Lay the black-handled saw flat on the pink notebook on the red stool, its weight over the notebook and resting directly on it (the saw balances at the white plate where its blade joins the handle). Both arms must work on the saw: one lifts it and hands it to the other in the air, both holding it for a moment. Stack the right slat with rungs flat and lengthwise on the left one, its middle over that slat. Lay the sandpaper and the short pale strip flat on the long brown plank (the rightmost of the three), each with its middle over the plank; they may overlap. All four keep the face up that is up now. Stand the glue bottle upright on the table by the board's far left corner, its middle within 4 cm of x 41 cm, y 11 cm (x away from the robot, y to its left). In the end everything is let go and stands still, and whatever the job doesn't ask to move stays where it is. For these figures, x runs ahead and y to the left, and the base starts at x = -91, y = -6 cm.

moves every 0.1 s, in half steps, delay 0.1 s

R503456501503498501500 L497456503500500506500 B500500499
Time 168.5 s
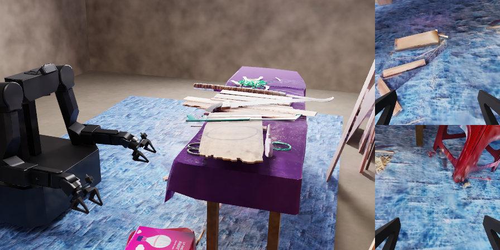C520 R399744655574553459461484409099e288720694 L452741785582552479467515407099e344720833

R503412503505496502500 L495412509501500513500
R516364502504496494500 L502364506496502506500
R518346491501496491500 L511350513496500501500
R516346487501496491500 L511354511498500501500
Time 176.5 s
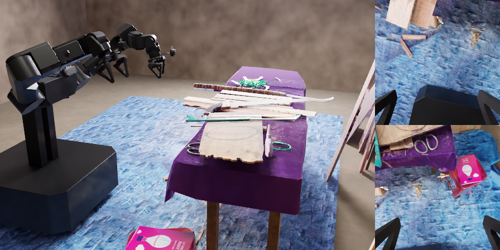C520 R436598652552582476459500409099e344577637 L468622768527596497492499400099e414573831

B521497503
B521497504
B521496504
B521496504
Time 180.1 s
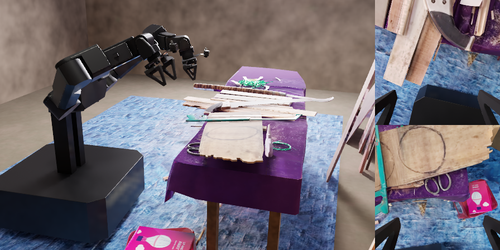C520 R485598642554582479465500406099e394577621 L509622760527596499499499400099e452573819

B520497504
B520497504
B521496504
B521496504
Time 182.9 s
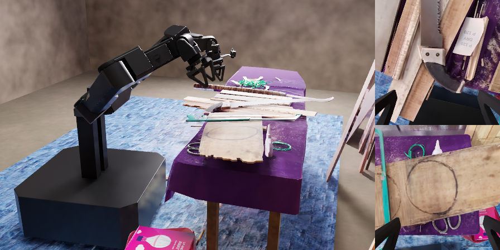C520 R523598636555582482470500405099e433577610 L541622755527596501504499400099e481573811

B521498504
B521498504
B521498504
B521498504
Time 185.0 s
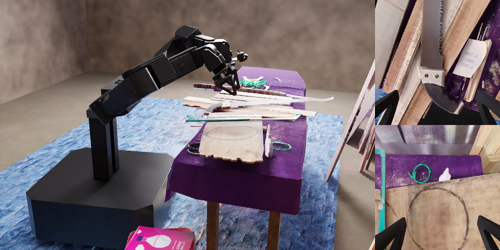C520 R548605632561577484474500403083e455582604 L554626755527596506510504401094e495574807

R525576473500498500490 L484546501507498507500
R528582474500498500493 L486546501507500507500
R527576479500498498489 L484546501507500507494
R526570477499498496493 L484546501507498507494
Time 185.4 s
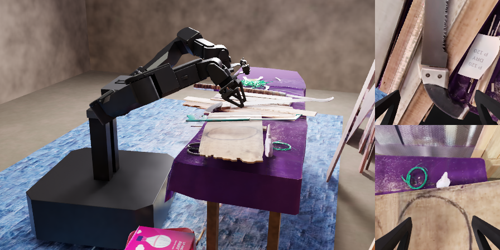C520 R554617628564575484476499403069e457588602 L552633756525596511512508401090e497576806

R522568477500498498489 L484544499507498507494
R518562476502500500493 L486538499507500505500
R516550477502500500500e509544484 L487532498505500505500
R508532480e504534487 L490522500
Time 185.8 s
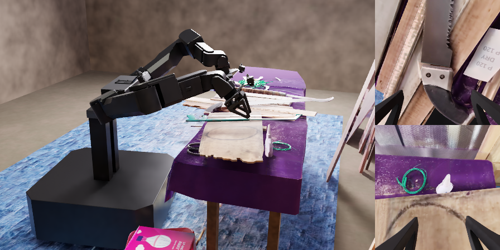C520 R559626627567572485479499402057e460594600 L550639756523596515514512402083e500578805

R506530478504504499493 L492520500
R508528478502502500493 L492520500503500504500
R508532476 L492522500
R505532475502504500500 L491520498
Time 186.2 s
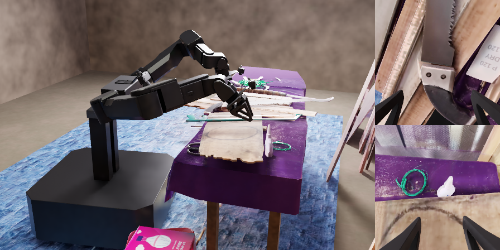C520 R561630626568572486481499402050e462597599 L550641756522596517515514402083e501578804

R505528475 L491518498503500504500
R504528477 L491518498
R506526478 L493516497
R504524479 L493516497501502506500
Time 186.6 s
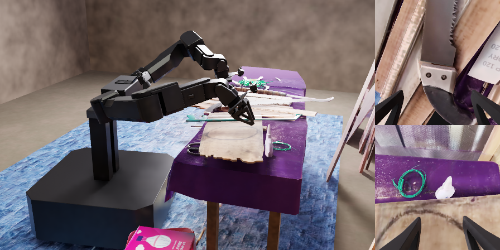C520 R563632625569571486481500402050e462599598 L549643756522596518515515402083e502579804

R503520483 L494512499
R499516486 L496508499
R499512486 L496508501
R499512486 L496506501
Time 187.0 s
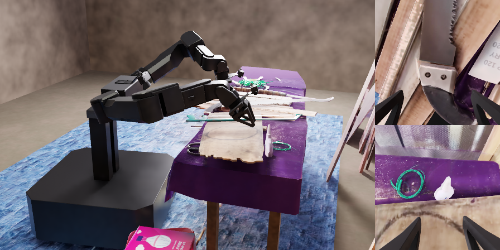C520 R563633624569571486480500402050e462600598 L549644756521596518515516402083e502579804

R499512486 L496508499
R499512486 L496508499
R499512486 L496506499
R497512486 L496506499
R498508490 L496506499
R499504494 L496506499
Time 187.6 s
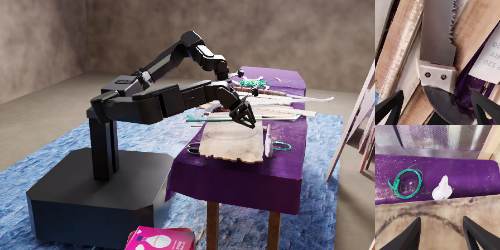C520 R563635623569571486479500402050e462601598 L549644756521596518515516402083e502580804

L496508499
L498506500
L498506500
L498506500
L498506500
L498506500
L498506500
L498504500
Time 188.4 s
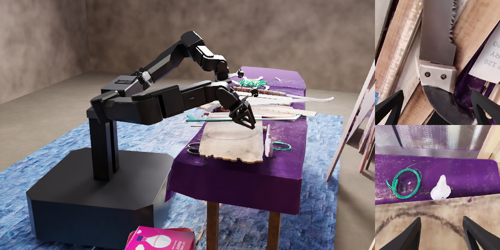C520 R563635622568571485479500402050e462601598 L549645756520596518514516402083e502580804

hold
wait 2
R520510496
R539518491
R531518492
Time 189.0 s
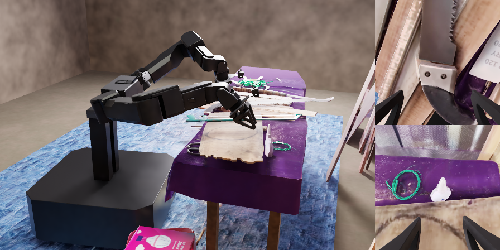C520 R565636621569571486479501402050e463602598 L548645756520596519514516402083e502580804

R533514502498500500495
R537510513498496498495
R539516511
R523512512
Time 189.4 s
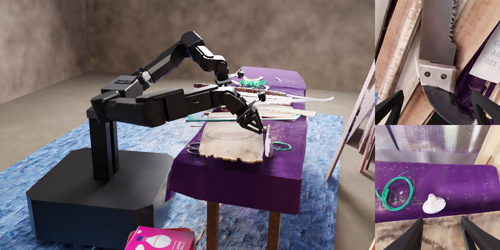C520 R570639617569571485478500403045e466603599 L548645756520596519514516402083e502580804

R521506512
R521502514
R523506514
R521508516
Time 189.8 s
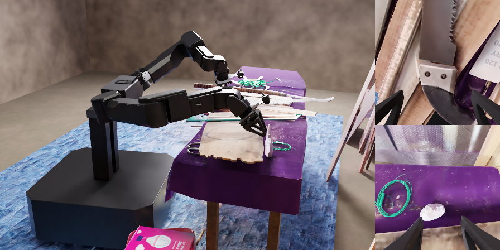C520 R573640616569571484477501403045e468604600 L548645756520596519514516402083e502580804

R521506516
R521506516
R521504516
R516502517
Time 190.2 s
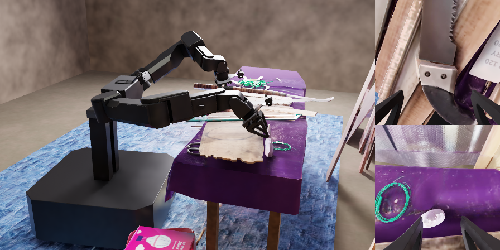C520 R576642615569571484477501403045e470605601 L548645756520596519514516402083e502580804

R512500520
R508500521
R508500521
R508500523
R508500523
R508500523
R508500523
R508500523
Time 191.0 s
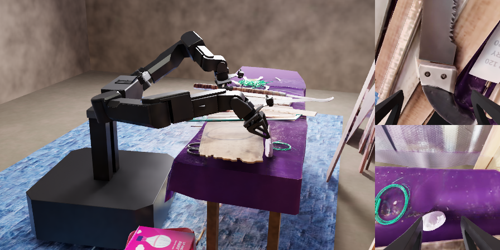C520 R576642615569571484477501403045e470605601 L548645756520596519514516402083e502580804

R505500517
R503500507
hold
hold
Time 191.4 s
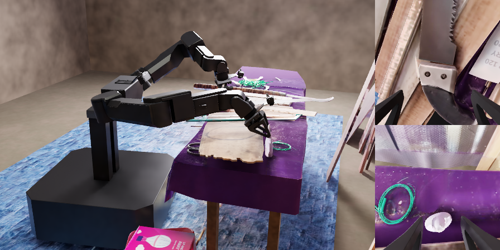C520 R577642618569571485479500402045e471605602 L548645756520596519514516402083e502580804

R500500500498500500460
R500500502498500500460
R500502502500500500470
R501500504500498500483
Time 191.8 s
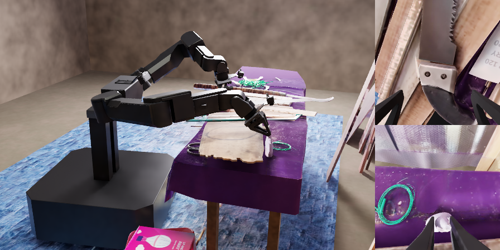C520 R577641617569571485478500402018e471605602 L548645756520596519514516402083e502580804

R500502502500498500483
R500502500500500500483
R500454500
R502406500
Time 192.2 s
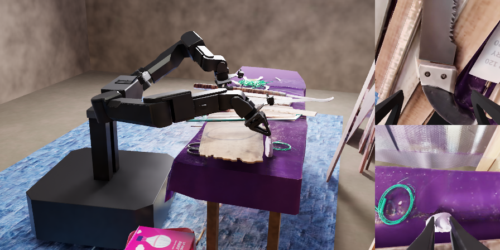C520 R577642618568572485479500402017e472604603 L548645756520596519514516402083e502580804

R510368510
R517352517499502492490
R520394541499496494490e517464535
R523430555499492494490e522482532
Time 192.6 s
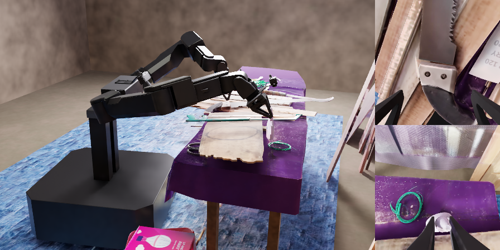C520 R579622620568572485479499402017e473596608 L548645756520596519514516402083e502580804

R514468540502494498490
R514488540500494500490
R516488552502494500490
R521490569502490500490
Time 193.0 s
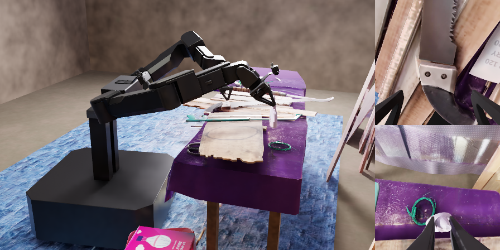C520 R582616629569571488484499401017e477594613 L548645756520596519514516402083e502580804

R522492583500488500490
R521496579500490500490
R522500573502490500490e533510534
R524502571502492500490e533512534
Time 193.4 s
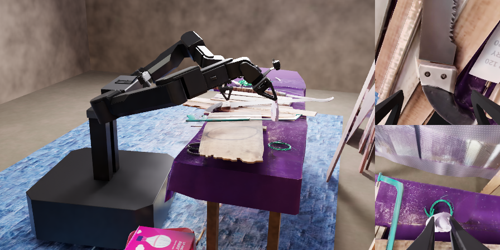C520 R587614644570571493491498400017e482592620 L548645756520596519514516402083e502580804

R524504571502492500490
R522500573500490500490
R522494573502490500490
R523496569502492500490
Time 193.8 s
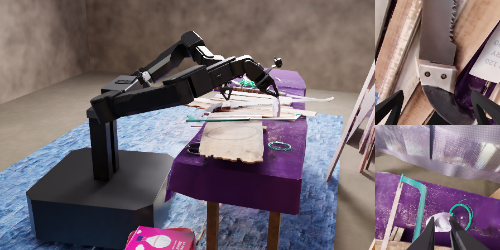C520 R591615658571571497497499400017e488594628 L548645756520596519514516402083e502580804

R523500569502492502490
R522502573502492502490
R522500573502492500490e528512552
R522500573502490500490e528514552
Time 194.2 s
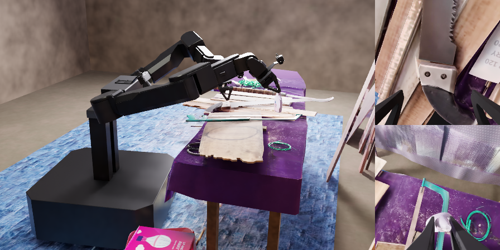C520 R596614673571570501503499400017e493594638 L548645756520596519514516402083e502580804

R524504571502492502490
R523502567502494502490
R523496567502492500490
R522504565502492500490
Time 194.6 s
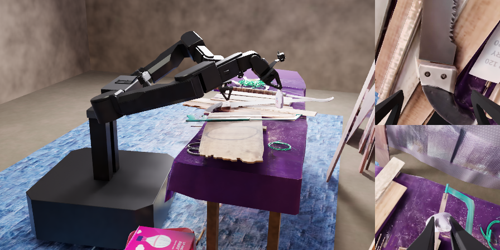C520 R600615688571571507511499401017e498595650 L548645756520596519514516402083e502580804

R524514563502492502490
R522536553502494502490
R521550545
R515566524
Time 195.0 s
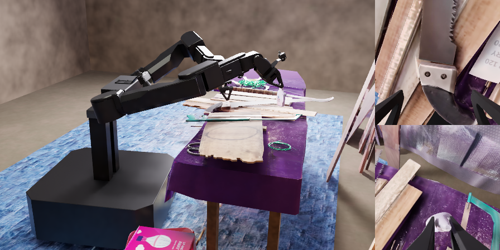C520 R605619700571570511516499401017e501597661 L548645756520596519514516402083e502580804

R510570510
R504546499e510534490
R500536502e508530486
R499532506
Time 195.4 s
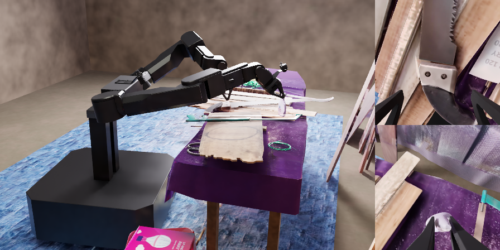C520 R607631702570571510515499401017e504604663 L548645756520596519514516402083e502580804

R498532502
R496524503
R498516498
R501512494
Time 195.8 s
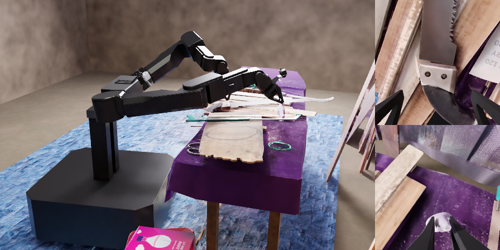C520 R607636705569571512517500401017e505608662 L548645756520596519514516402083e502580804

R499516494
R499514492
R499510492
R500508488
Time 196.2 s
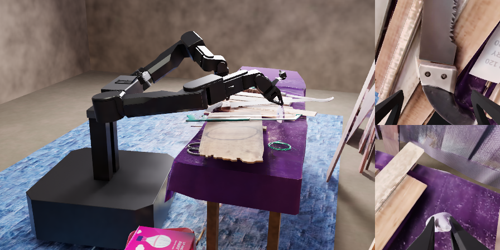C520 R607639706569571512517501401017e506610662 L548645756520596519514516402083e502580804

R500512488
R499516486
R501510484
R501502484
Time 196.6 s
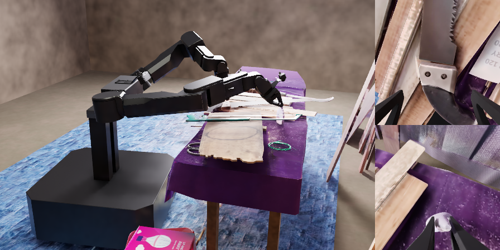C520 R607641706570571513517501402017e506611662 L548645756520596519514516402083e502580804

R499500484
R501500484
R501500484
R501500484
R501500482
R501500484
R499500486
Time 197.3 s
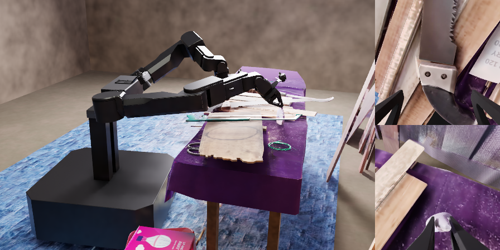C520 R607642705570571513517501401017e506611662 L548645756520596519514516402083e502580804

R498500490
R499500492
R500500490
R500500490
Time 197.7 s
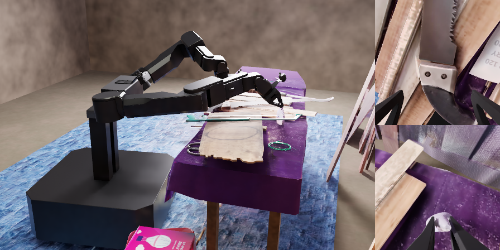C520 R607642705570571513517501401017e506611661 L548645756520596519514516402083e502580804

R500500490
R500500490
R500500490
R500500492
R501500494
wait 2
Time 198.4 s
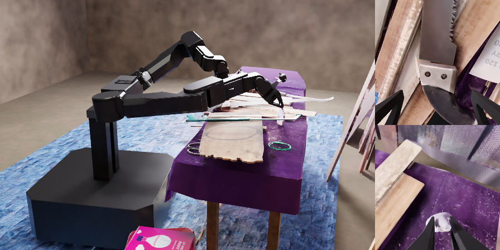C520 R607642704570570512517500401017e506611661 L548645756520596519514516402083e502580804

hold
R500500498498498500531 L507518507500502498500
R500500498498498500532 L515534514
R499498496500500500526 L508540513
R500496498500500500507 L504532509
R481474497500500500510 L502516502
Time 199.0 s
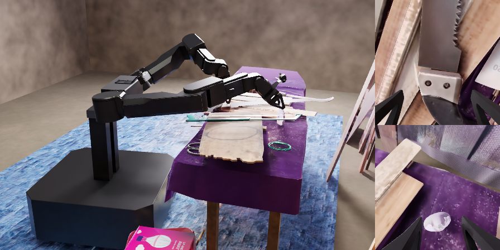C520 R607642704570571512517500401047e506611660 L550650758519596519513516402083e504583805

R463450497500500500509 L502516502
R455434500502496498505 L503516504
R450424503501494494505 L501520504
R443432511503492493505 L500520502
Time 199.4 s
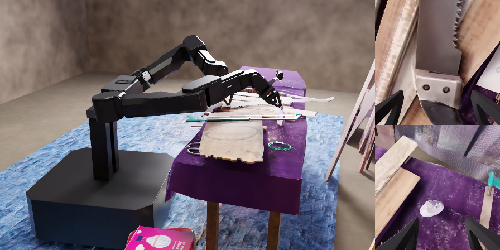C520 R601637700569572510515499401056e504609653 L550652758520596519513516402083e505585805

R436446514502486491505 L500522502
R433450513504484487500 L500522502
R429450509504484487500 L500522502
R429452509504484487500 L500524502
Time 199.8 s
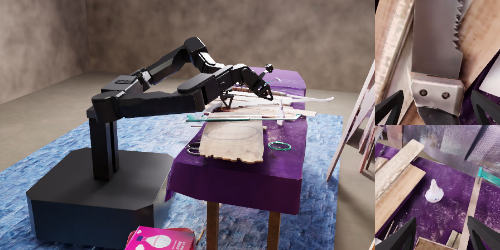C520 R590629699572568514520499402061e500606642 L550656758520596519513516402083e507588806

R427450514502484487505e477502445 L500516502
R427452512502484487505e476506450 L500508502
R429458513506484487505
R428468505502486489500
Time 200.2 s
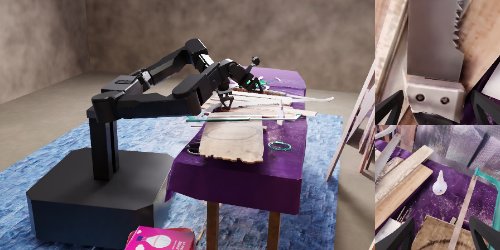C520 R577621699576562521528498404065e495606631 L550658758519596519513516402083e508589806

R428466505502486489500
R428464505502484489500 L500504502
R428460505504484489500 L500504502
R427458502504486489500
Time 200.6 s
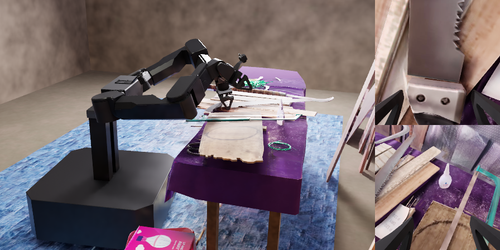C520 R565617698577557528535498406067e490607622 L550658758520596519513516402083e508590806

R427456503502488487506
R428456505502486487506
R426456506502484487505e476506472
R427458500502488487500e476508470
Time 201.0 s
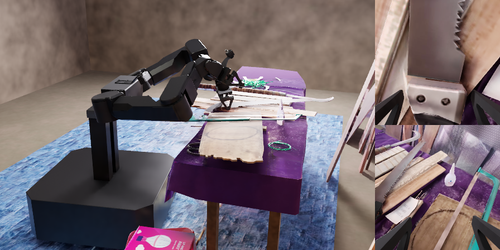C520 R553611697578552534542497409072e485606615 L550658758520596519513516402083e508590806

R429458501504488487500
R429470503502486489500
R433468500502488489500
R441472501502490491500
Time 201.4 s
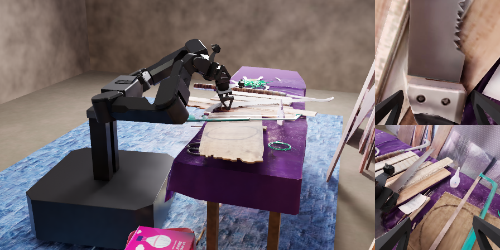C520 R540605696579546540548495412074e481608609 L550658758520596519513516402083e508590806

R450474503503490493500
R468478504501494494500
R474478501501496494506
R474478503501496494506
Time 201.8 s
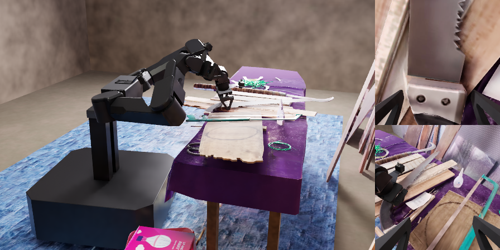C520 R533603696579543544551494414075e478608606 L550658758520596519513516402083e508590806

R472478501501494494500
R474480501499494496500
R476482501
R476480502501496496500
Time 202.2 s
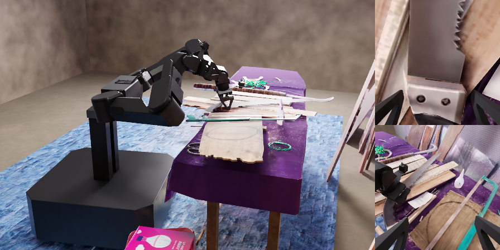C520 R530601695579542546553494415079e476608605 L550658758520596519513516402083e508590806

R476480504501496494500e498502498
R480484502501496494500
R486488503
R493496503
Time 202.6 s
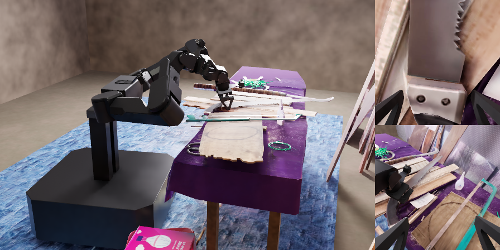C520 R527599695579539547554492416079e476608604 L550658758520596519513516402083e508590806

R494498501
R494498503
R494498503
R496498503
R496496503
R496496503
R496498501
R496498501
R496496501
R496498503
R496496503
R496498503 L500502500500500500460
R496498503 L500500500500500500460
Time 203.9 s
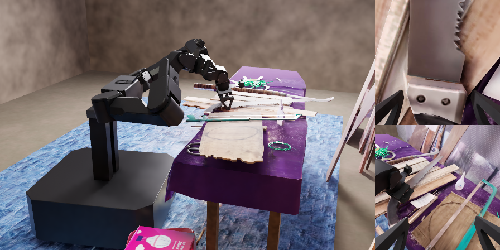C520 R527598695579539547554492416079e475608604 L550658758520596519513516402075e508590806

R496498503 L500500500500500500460
R496498503 L500500500500500500460
R496498503 L500500500500500500460
R496498503 L500500500500500500460
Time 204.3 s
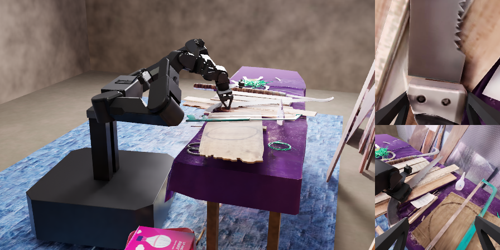C520 R527598695579539547554492416079e475608604 L550658758520596519513516402065e507589806

L504454499
L506406499
L516368499501498494490
L522354490500498490490
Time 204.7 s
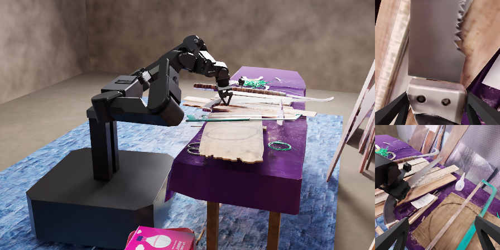C520 R526598695579539547554492416079e475608604 L549650759516597519511517402065e504583805

L520374474500500492490
L519390460499500494490
L516418442495510497490
L514436436491518496490
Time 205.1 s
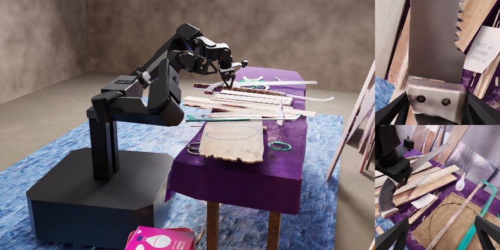C520 R526598695579539547554492416079e475608604 L552629753518597518508516402065e496570798

L507458431489520498490
L506468424489520498490
L504478416492520501490
L505482418493520503490
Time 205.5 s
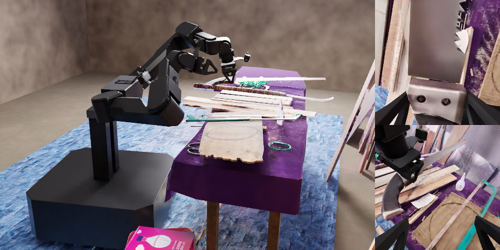C520 R526598695579539547554492416079e475608604 L553621740521597509493511401065e496568792

L508486421493518503490
L506482422490518502490
L505480420490518502490
L505482420490518502490
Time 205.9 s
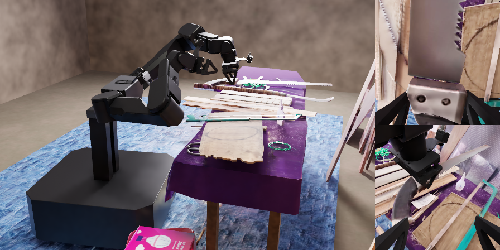C520 R526598695579539547554492416079e475608604 L554619725520598502478507403065e499568784

L505482420490518502490
L503482420490518502490
L503486449494510501490
L502486455494510501490
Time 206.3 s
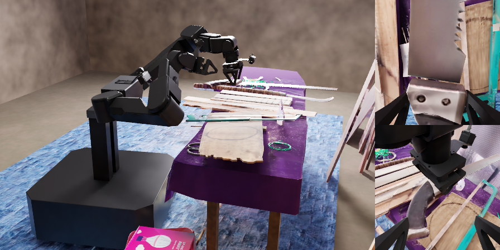C520 R526598695579539547554492416079e475608604 L555617711519598495465502406065e502570776

L503486453494512503490
L505486450494510503490
L501492463496506501490
L499492472496504501490
